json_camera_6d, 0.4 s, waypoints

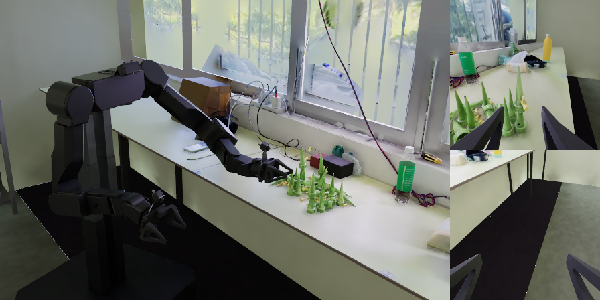R -163 260 1567, 80 49 -34, -53 31 -79, 99. L 224 84 1797, 85 13 -52, -53 29 -80, 43. Base. Camera 829, 0 -94 -34
{"right": {"position": [-0.163, 0.260, 1.567], "rotation": [0.280, -0.815, -0.507, -0.530, 0.309, -0.790], "gripper": 0.099}, "left": {"position": [0.224, 0.084, 1.797], "rotation": [-0.049, -0.947, -0.317, -0.531, 0.293, -0.795], "gripper": 0.043}, "base": [0.000, 0.000, 0.000]}

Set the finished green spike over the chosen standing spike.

{"right": {"position": [-0.163, 0.259, 1.567], "rotation": [0.280, -0.815, -0.507, -0.530, 0.309, -0.790], "gripper": 0.099}, "left": {"position": [0.224, 0.077, 1.799], "rotation": [-0.049, -0.947, -0.317, -0.531, 0.294, -0.795], "gripper": 0.044}, "base": [0.000, 0.000, -0.001]}
